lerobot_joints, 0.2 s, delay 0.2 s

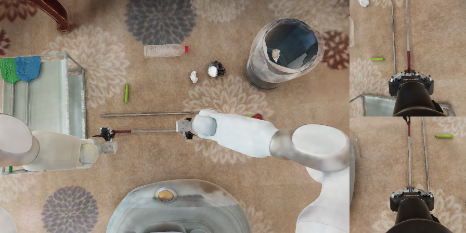R joints 4 64 -91 72 43 -20 -18, 387 -82 36, 1 26 -97, 100 -2 0, 7. L joints -22 -70 140 -86 -68 -2 -22, 392 238 38, 31 -11 -95, -95 3 -31, 11. Camera 309 -32 1063, 14 -2 -99, -4 -100 1
{"right_j1.pos": 3.7, "right_j2.pos": 63.6, "right_j3.pos": -91.2, "right_j4.pos": 72.2, "right_j5.pos": 42.8, "right_j6.pos": -20.4, "right_j7.pos": -18.2, "right_grip.pos": 7, "left_j1.pos": -21.8, "left_j2.pos": -70.3, "left_j3.pos": 139.6, "left_j4.pos": -85.6, "left_j5.pos": -67.6, "left_j6.pos": -1.5, "left_j7.pos": -21.8, "left_grip.pos": 11}

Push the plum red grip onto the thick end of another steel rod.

{"right_j1.pos": 3.6, "right_j2.pos": 64.4, "right_j3.pos": -91.0, "right_j4.pos": 71.9, "right_j5.pos": 43.0, "right_j6.pos": -21.0, "right_j7.pos": -18.1, "right_grip.pos": 0, "left_j1.pos": -21.8, "left_j2.pos": -71.1, "left_j3.pos": 138.8, "left_j4.pos": -85.9, "left_j5.pos": -68.2, "left_j6.pos": -0.7, "left_j7.pos": -22.0, "left_grip.pos": 0}
